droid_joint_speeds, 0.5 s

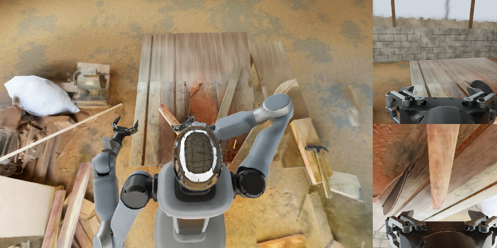R joints -137 -59 88 128 -65 -6 -52, 450 57 140, 66 43 -61, -55 84 1, 103. L joints 95 -63 -72 -135 -41 34 23, 424 327 233, 94 -25 -22, -26 -97 1, 103. Camera -161 38 1205, 48 -2 -88, -4 -100 1

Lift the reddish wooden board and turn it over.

[-0.20, -0.10, -0.10, -0.18, -0.17, -0.11, 0.03, 0.00, 0.00, 0.00, 0.00, 0.00, 0.00, 0.00, 0.00, 0.00]
